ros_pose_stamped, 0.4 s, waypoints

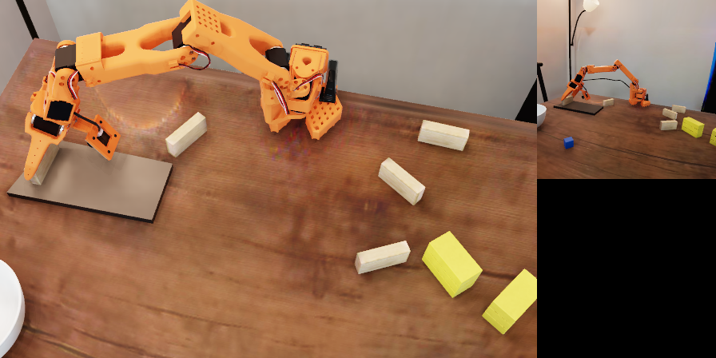R 124 -309 29, 13 -38 -91, -99 -5 -12, 62. Camera 529 74 700, -52 -11 -84, -21 98 0
pose: {position: {x: 0.1243, y: -0.3088, z: 0.0290}, orientation: {x: 0.699, y: -0.684, z: 0.184, w: 0.094}}
gripper: {position: 0.0625}

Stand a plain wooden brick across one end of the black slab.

pose: {position: {x: 0.1244, y: -0.3091, z: 0.0293}, orientation: {x: 0.699, y: -0.684, z: 0.184, w: 0.094}}
gripper: {position: 0.0775}
